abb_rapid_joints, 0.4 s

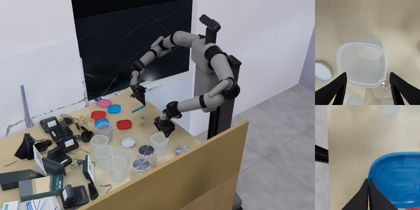R joints -15 62 -30 -127 9 29 -75, 343 -98 167, -27 60 -76, 96 13 -24, 1. L joints -46 72 -66 -116 -38 -33 -51, 325 179 150, -3 -21 -98, -33 92 -19, 57. Camera 846 1494 1302, -29 -77 -56, -94 35 0
T_ROB_R: MoveAbsJ [-15.4,62.0,-29.6,-127.5,9.1,28.7,-75.1], vmax, fine, tool0;
T_ROB_R: g_MoveTo 0.8;
T_ROB_L: MoveAbsJ [-46.1,72.1,-65.5,-115.5,-38.2,-32.8,-50.8], vmax, fine, tool0;
T_ROB_L: g_MoveTo 56.9;

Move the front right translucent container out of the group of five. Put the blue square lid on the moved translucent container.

T_ROB_R: MoveAbsJ [-7.3,69.5,-19.7,-125.7,42.7,20.5,-77.1], vmax, fine, tool0;
T_ROB_R: g_MoveTo 0.0;
T_ROB_L: MoveAbsJ [-41.7,62.4,-56.2,-98.5,-20.0,-54.3,-40.2], vmax, fine, tool0;
T_ROB_L: g_MoveTo 89.7;
